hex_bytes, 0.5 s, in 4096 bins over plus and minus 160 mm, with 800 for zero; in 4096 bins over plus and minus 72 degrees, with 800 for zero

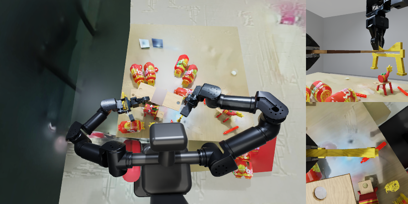R 239 976 305, 0 100 0, -83 0 56, 12. L -48 996 365, 96 0 29, 0 100 0, 6. Camera 1326, -1 95 32, 100 1 0

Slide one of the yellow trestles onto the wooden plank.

75E88E80480480378FFFF800800800800800800FFF
